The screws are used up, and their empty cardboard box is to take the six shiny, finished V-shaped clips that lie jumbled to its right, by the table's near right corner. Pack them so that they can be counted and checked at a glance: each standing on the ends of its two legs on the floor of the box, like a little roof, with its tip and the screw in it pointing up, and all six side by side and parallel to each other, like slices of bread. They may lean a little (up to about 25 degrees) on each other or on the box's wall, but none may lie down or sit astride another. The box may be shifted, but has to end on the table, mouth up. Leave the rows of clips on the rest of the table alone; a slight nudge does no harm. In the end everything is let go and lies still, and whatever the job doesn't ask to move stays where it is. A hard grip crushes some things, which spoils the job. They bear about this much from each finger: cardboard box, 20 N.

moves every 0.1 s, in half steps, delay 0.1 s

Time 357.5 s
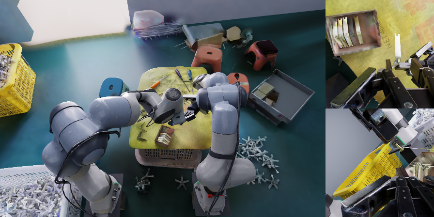C558 R529768390434499425442565549002e567676374 L522758390510598516548481585036e435636316

R501504496 L501506504
R501504496 L501506504
R503504496 L501504504
R505502497 L501504504
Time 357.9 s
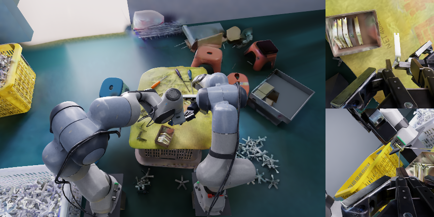C558 R528769390435498424442566548002e567677374 L522758390510598516549481585036e435636316

R505500497 L501500504
R505500497
L502498502
hold
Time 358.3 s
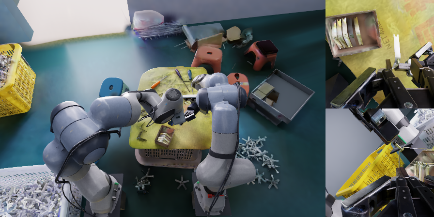C558 R529769390436498423442566547002e567677375 L522758391510598516549481585036e435636316

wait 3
L503512507499502504500
L509522511499504506500
L510534512499504506500
L510540512
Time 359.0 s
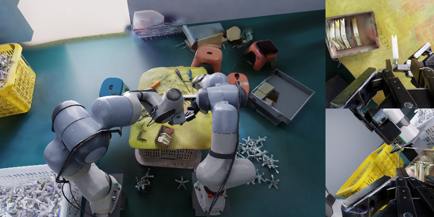C558 R529769390436498423442566547002e567677375 L522760392509598517550481585036e436637318

L507538509
L507532507
L503518505
L502508502
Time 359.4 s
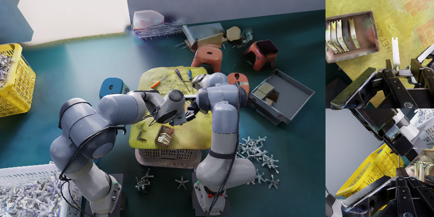C558 R529769390436498423442566547002e567677375 L523765393507599516551483584036e440639321

hold
hold
L502496500502498498486
L500496500502498498486
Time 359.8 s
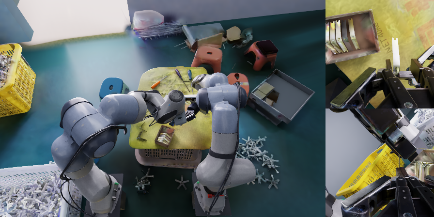C558 R529769390436498423442566547002e567677375 L523766393507599516551483584036e441639322

L500498500502498498487
L498498498
hold
hold
